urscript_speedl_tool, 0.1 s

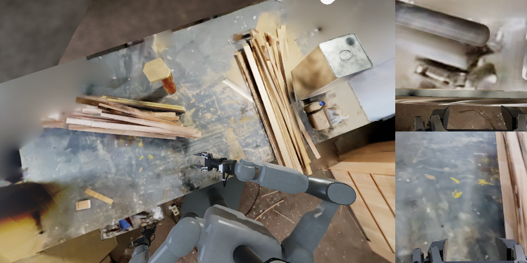R -15 949 4, -76 64 13, -1 -21 98, 58. L -374 1386 -482, -11 94 33, 94 -1 35, 64. Camera 1185, 0 98 18, 100 0 0

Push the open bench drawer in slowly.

speedl(in_tool([0.000, 0.000, 0.000, 0.00, 0.00, 0.00]), a=5) # right
rq_move(89) # right
speedl(in_tool([0.052, 0.003, 0.021, 0.00, 0.04, -0.01]), a=5) # left
rq_move(69) # left
